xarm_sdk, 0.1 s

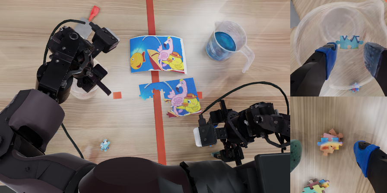R 160 -124 12, -3 22 -98, 99 15 0, 53. L 308 188 87, 13 -15 -98, -72 -69 1, 27. Camera 2 199 853, 31 -18 -93, -6 -98 17
right.set_servo_cartesian([159.9, -123.9, 12.5, -179.9, -12.7, 98.4])
right.set_gripper_position(488)
left.set_servo_cartesian([307.6, 188.2, 87.0, 179.5, -11.6, -46.3])
left.set_gripper_position(248)

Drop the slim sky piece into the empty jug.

right.set_servo_cartesian([161.7, -125.1, 10.5, -180.0, -12.3, 98.0])
right.set_gripper_position(498)
left.set_servo_cartesian([309.0, 190.7, 88.3, 180.0, -11.8, -45.8])
left.set_gripper_position(225)
